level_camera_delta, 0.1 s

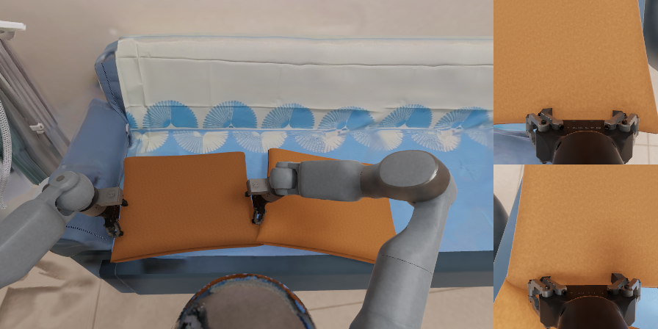R 18 946 505, -36 93 12, -17 -19 97, 96. L -394 899 438, 11 97 20, 12 19 -98, 95. Camera 1020, 1 79 61, 100 -2 0

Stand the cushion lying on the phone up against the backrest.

R480502498499500501499 L517507502499500500500
